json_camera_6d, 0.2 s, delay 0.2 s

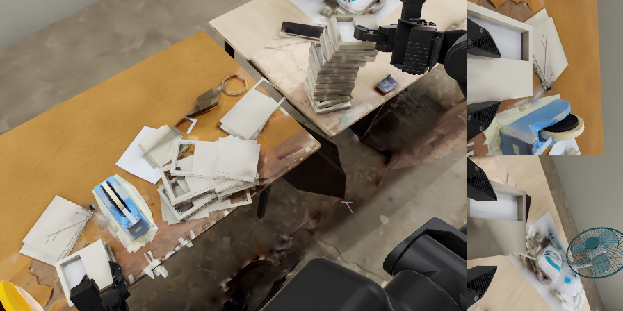R 377 -335 923, -3 -48 88, 100 -4 2, 83. L -329 289 861, -43 -36 83, 86 -45 25, 59. Camera 948, 0 -48 -88
{"right": {"position": [0.377, -0.335, 0.923], "rotation": [-0.022, -0.878, -0.479, 0.999, -0.035, 0.018], "gripper": 0.083}, "left": {"position": [-0.329, 0.289, 0.861], "rotation": [-0.283, -0.817, -0.502, 0.856, -0.451, 0.253], "gripper": 0.059}}

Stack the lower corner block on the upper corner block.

{"right": {"position": [0.376, -0.336, 0.967], "rotation": [-0.030, -0.881, -0.471, 0.999, -0.043, 0.017], "gripper": 0.043}, "left": {"position": [-0.328, 0.293, 0.868], "rotation": [-0.282, -0.821, -0.495, 0.859, -0.446, 0.250], "gripper": 0.085}}
